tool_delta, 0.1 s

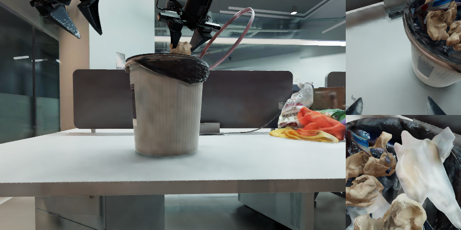R 22 -167 513, -31 63 72, 92 -1 40, 45. L -205 -189 443, 25 61 75, 95 0 -31, 60. Camera 122, 0 2 100, 100 0 0

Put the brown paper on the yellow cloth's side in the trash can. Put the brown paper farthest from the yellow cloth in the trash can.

R489496519502499500455 L494483493501501500502
